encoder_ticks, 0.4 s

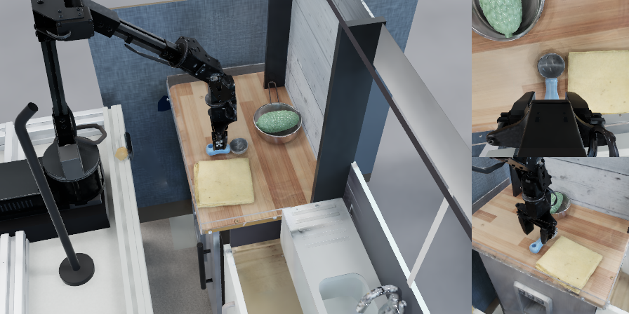R joints 5 4 35 3 46 11, 266 26 45, 1 0 -100, -18 -98 0, 42. Camera 121 -704 814, 16 65 -75, 97 -24 0
2105,2096,2444,2078,2572,2177,42

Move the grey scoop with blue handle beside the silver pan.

2100,2110,2444,2080,2563,2177,42
